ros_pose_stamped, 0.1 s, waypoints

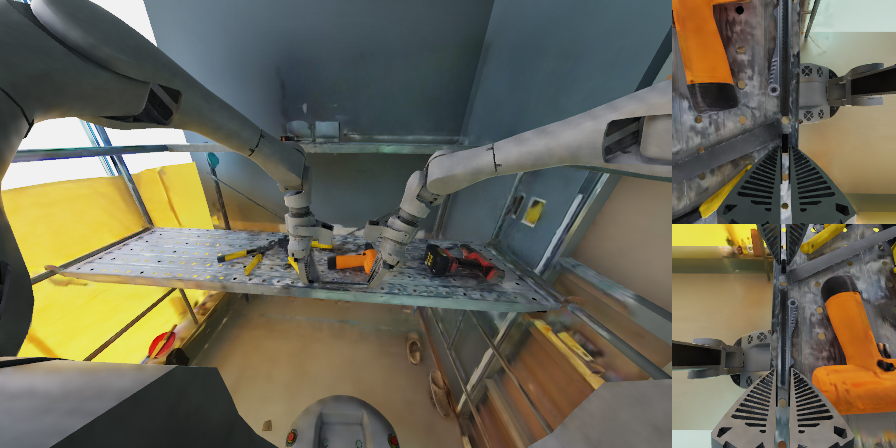R 256 -80 24, 2 32 -95, 100 -6 0, 18. L 268 139 22, 0 0 -100, -100 6 0, 10. Base. Camera -228 26 460, 91 2 -42, 3 -100 0
right_pose: {position: {x: 0.2556, y: -0.0796, z: 0.0242}, orientation: {x: -0.719, y: -0.676, z: -0.118, w: 0.114}}
right_gripper: {position: 0.0176}
left_pose: {position: {x: 0.2678, y: 0.1394, z: 0.0218}, orientation: {x: -0.687, y: 0.727, z: -0.001, w: 0.000}}
left_gripper: {position: 0.0104}
base: {forward: 0.0000, left: 0.0000, turn_left: 0.000}

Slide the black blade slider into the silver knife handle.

right_pose: {position: {x: 0.2551, y: -0.0799, z: 0.0239}, orientation: {x: -0.718, y: -0.676, z: -0.118, w: 0.112}}
right_gripper: {position: 0.0000}
left_pose: {position: {x: 0.2669, y: 0.1344, z: 0.0206}, orientation: {x: -0.687, y: 0.727, z: -0.001, w: 0.000}}
left_gripper: {position: 0.0045}
base: {forward: -0.0004, left: 0.0004, turn_left: 0.000}
